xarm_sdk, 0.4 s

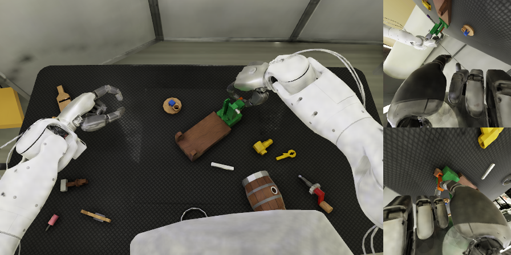R 605 -92 72, -2 7 -100, -78 -62 -3, 6, tips -35 -90 193, -33 -99 192, -18 -77 99, 1 -78 93, 19 -85 82. L 545 251 148, 28 -82 -50, 95 32 2, 23, tips -45 82 195, -44 112 196, -21 74 101, -1 77 95, 18 83 84. Camera 176 52 786, 42 0 -91, 1 -100 0
right.set_servo_cartesian([604.7, -92.2, 72.2, -178.2, 3.9, -51.5])
right.set_gripper_position(55)
right.move_thumb(-34.7, -89.6, 192.7)
right.move_index(-33.1, -99.3, 192.1)
right.move_middle(-18.5, -76.9, 99.2)
right.move_ring(1.3, -78.3, 93.2)
right.move_little(19.1, -84.8, 82.0)
left.set_servo_cartesian([544.8, 251.0, 148.3, 177.9, 60.2, 106.8])
left.set_gripper_position(203)
left.move_thumb(-45.1, 82.0, 195.1)
left.move_index(-43.7, 111.6, 195.7)
left.move_middle(-21.0, 74.2, 101.4)
left.move_ring(-1.0, 76.8, 94.7)
left.move_little(17.6, 83.0, 83.6)

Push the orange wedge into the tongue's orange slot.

right.set_servo_cartesian([603.6, -92.3, 66.2, -178.2, 3.9, -51.4])
right.set_gripper_position(0)
right.move_thumb(-35.2, -88.8, 193.2)
right.move_index(-33.1, -99.4, 192.1)
left.set_servo_cartesian([544.7, 250.9, 148.2, 177.9, 60.2, 106.8])
left.set_gripper_position(229)
left.move_thumb(-45.0, 82.2, 195.0)
left.move_index(-43.6, 111.3, 195.5)
left.move_little(17.5, 83.1, 83.5)
